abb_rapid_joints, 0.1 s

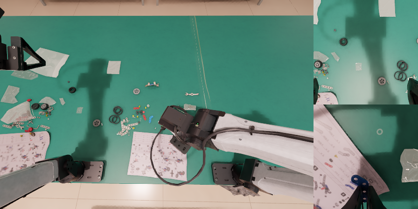R joints 60 88 48 -47 0 10, 124 -93 35, 4 5 -100, 77 -64 0, 8. L joints 12 77 99 -85 6 12, 271 349 314, 46 -1 -89, -2 -100 0, 98. Camera 52 -3 556, 39 2 -92, 2 -100 -1
T_ROB_R: MoveAbsJ [60.4,87.9,47.8,-46.7,0.3,10.0], vmax, fine, tool0;
T_ROB_R: g_MoveTo 8.0;
T_ROB_L: MoveAbsJ [12.1,76.8,98.5,-84.9,6.0,11.7], vmax, fine, tool0;
T_ROB_L: g_MoveTo 98.2;

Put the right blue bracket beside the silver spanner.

T_ROB_R: MoveAbsJ [60.6,87.6,48.2,-47.0,0.6,10.1], vmax, fine, tool0;
T_ROB_R: g_MoveTo 4.3;
